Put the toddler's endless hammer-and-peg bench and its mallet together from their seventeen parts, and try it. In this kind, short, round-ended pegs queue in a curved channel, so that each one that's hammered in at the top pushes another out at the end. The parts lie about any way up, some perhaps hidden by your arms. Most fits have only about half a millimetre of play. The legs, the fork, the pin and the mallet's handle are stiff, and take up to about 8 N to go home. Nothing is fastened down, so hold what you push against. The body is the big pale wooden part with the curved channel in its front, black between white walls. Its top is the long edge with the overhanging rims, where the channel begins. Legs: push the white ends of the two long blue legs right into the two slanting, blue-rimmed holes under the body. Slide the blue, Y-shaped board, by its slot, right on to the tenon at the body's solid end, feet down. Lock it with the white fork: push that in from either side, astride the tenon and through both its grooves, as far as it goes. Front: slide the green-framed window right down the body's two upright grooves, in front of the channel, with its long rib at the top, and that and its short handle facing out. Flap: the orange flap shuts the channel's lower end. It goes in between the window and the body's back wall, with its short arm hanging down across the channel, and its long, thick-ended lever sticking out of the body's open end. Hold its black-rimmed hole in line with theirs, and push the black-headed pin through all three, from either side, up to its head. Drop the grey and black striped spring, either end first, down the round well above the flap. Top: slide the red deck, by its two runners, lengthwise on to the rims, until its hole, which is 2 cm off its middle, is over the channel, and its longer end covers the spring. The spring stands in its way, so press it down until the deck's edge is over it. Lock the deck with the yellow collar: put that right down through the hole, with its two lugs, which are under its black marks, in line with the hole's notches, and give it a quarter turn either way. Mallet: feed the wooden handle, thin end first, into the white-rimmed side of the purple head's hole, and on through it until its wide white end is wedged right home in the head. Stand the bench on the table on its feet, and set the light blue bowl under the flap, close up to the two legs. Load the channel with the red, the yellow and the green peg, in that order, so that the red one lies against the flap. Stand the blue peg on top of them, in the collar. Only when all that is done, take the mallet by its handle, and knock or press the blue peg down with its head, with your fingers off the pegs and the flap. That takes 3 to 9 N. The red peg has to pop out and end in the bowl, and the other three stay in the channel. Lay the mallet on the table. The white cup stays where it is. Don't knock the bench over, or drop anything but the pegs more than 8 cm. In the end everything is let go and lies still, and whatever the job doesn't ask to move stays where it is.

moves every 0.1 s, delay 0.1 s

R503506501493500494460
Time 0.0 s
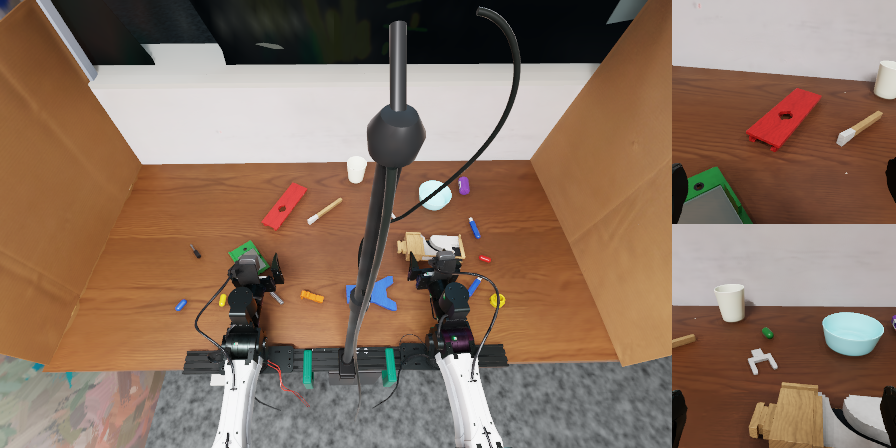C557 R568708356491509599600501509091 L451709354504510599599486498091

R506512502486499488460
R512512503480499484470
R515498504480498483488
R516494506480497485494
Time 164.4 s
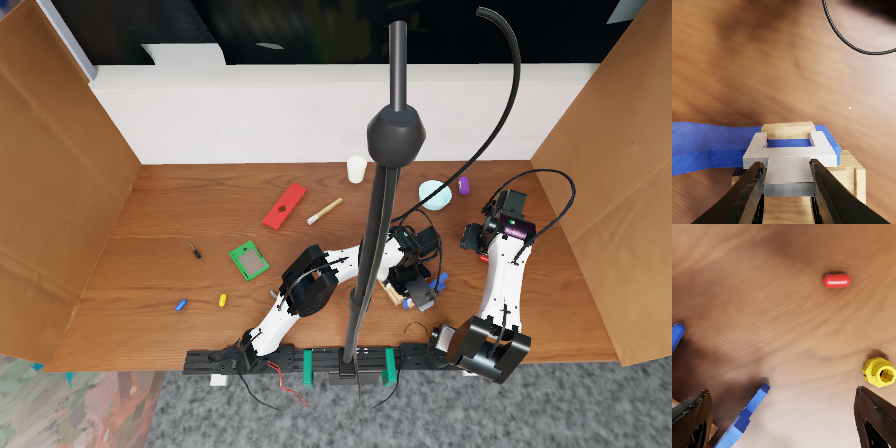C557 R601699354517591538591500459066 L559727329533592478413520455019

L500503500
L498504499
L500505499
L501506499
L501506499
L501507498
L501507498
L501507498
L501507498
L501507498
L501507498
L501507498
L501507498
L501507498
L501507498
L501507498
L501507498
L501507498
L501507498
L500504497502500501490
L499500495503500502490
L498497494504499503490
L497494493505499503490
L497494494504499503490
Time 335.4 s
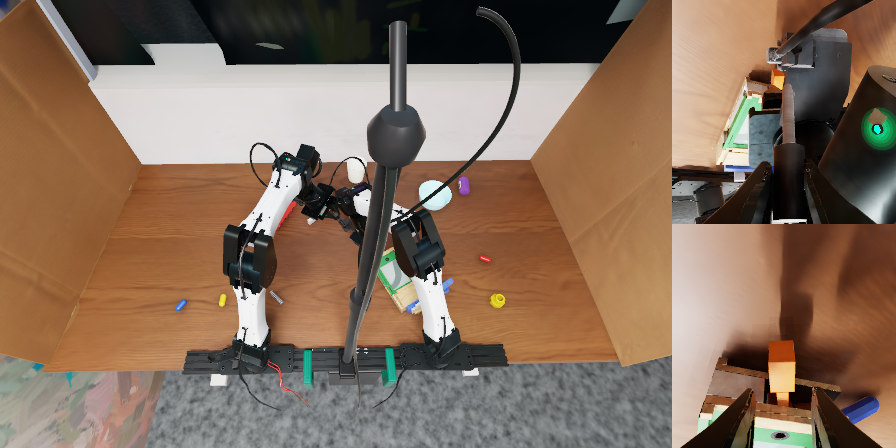C557 R536737375534594492570481569025 L505702382557582500551464578013

R513466504502496500500
R521465501502491496500
R526464499502487493500 L499500500
R532468493499481489500
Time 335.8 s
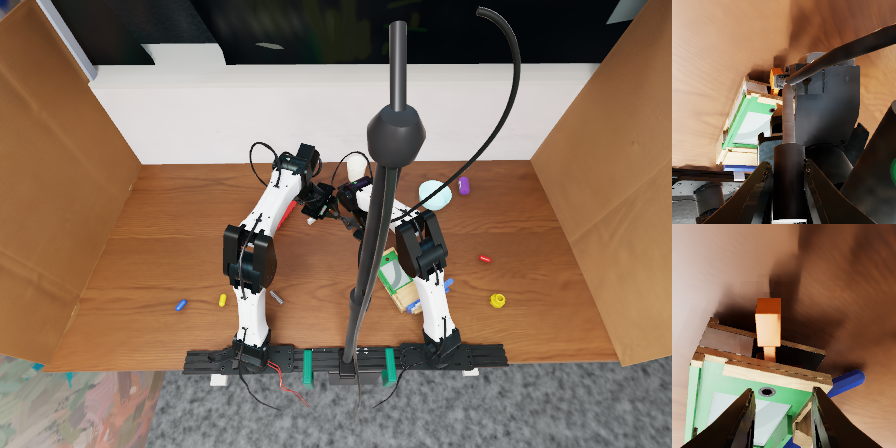C557 R540730374538592491565480573025 L505701382557582500551464578013

R537472487496477485500
R542478479492472481500
R544481475489469478500
R536486475487467479475
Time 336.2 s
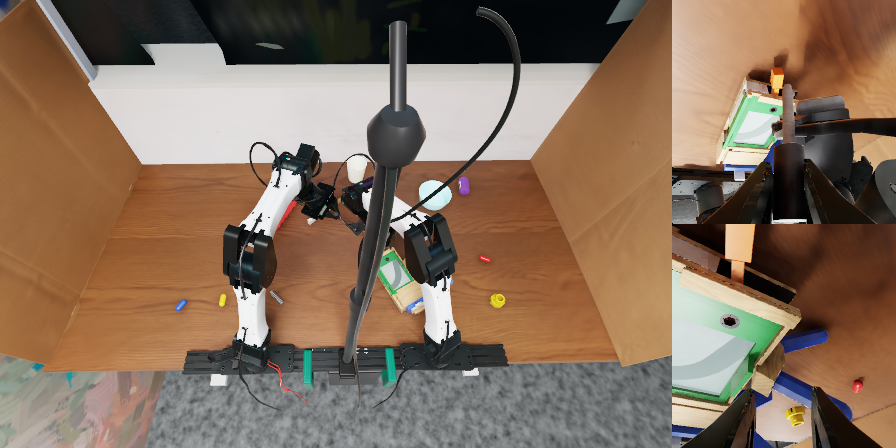C557 R550724369552585495544478587025 L505701382557582500551464578013

R525490477487464481475
R510498480488462484493 L500501500501501500490
R500504483489461487500 L501500500502502500490
R488509485491461489500 L487497499499500499490
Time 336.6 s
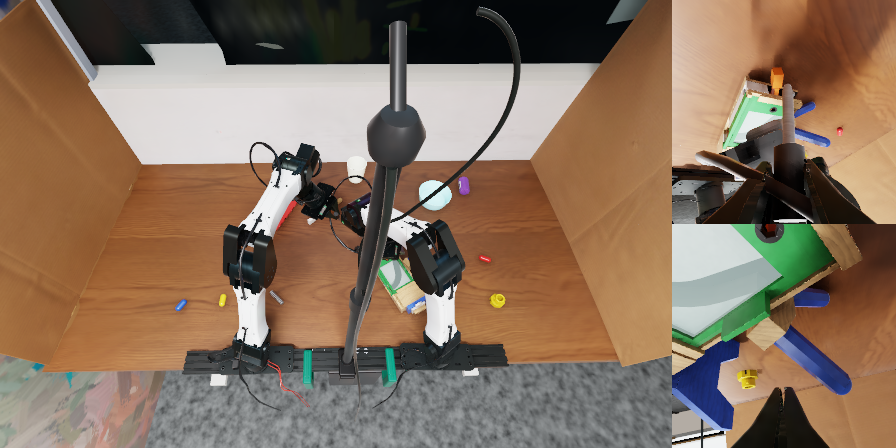C557 R553725361565576506508486599000 L505701382557582500551464578013

R482513484491461491500 L473494499497497499490
R475516484493460492500 L500503496492495498490
R472518483493460493500 L535512493489493497490
R471518481494460493500 L564522482486496497490
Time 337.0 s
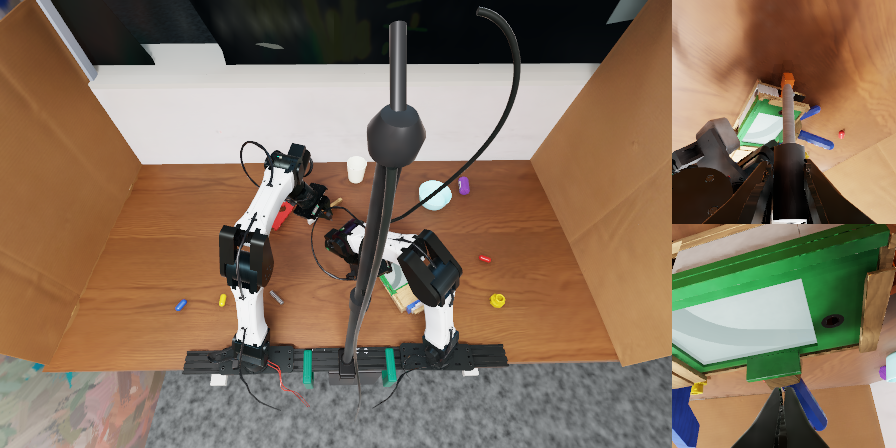C557 R542732356562574527468492594000 L503701382557582499549466580013

R472518479495461493500 L575532475483497498490
R478516480496463492500 L570543470480497500490
R484515481497466492500 L565550467479496502490
R504512493499478494500 L556551465480497503490
